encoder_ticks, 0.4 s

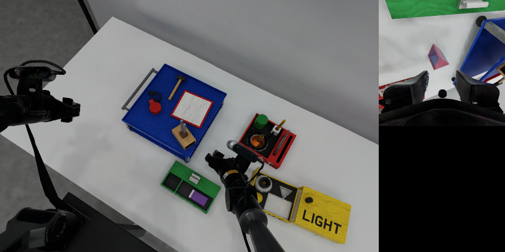R joints 33 129 -69 6 -5 33, 408 19 73, 53 40 -75, -11 91 40, 47. L joints 23 63 -53 -2 54 2, 250 410 299, 48 17 -86, -39 92 -3, 50. Camera 167 1 835, 34 20 -92, 52 -86 0
2425,3511,1258,2118,1996,2427,47,2307,2761,1447,2028,2657,2066,50

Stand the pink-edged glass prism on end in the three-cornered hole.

2415,3507,1224,2180,2142,2460,47,2307,2761,1447,2028,2657,2066,51
